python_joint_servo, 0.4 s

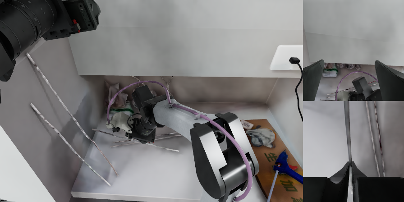R joints 29 94 70 -42 -15 -58, 313 17 111, 21 41 -89, 98 -4 22, 3. L joints -13 72 134 -59 -6 -12, 238 131 602, 99 -12 6, -13 -97 21, 87. Camera -163 -23 720, 76 1 -65, 1 -100 0
right.servo_j([0.509, 1.641, 1.217, -0.738, -0.254, -1.012])
right.gripper.move(0.003)
left.servo_j([-0.236, 1.251, 2.342, -1.029, -0.111, -0.201])
left.gripper.move(0.087)

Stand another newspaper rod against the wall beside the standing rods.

right.servo_j([0.618, 1.450, 1.072, -0.412, -0.398, -0.618])
right.gripper.move(0.000)
